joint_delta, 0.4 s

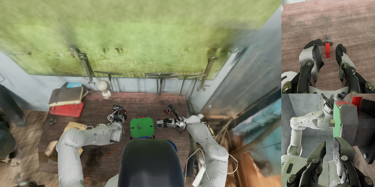R joints -24 -54 -5 -43 84 -34 79, 454 -117 120, 1 100 -3, 0 -3 -100, 14. L joints 8 -67 39 -77 -37 32 34, 576 139 27, 87 -14 -47, -16 -99 0, 25. Camera 78 20 1211, 49 -1 -87, 1 -100 2

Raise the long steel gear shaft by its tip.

R500500500500500500500499 L355583546312553508436509
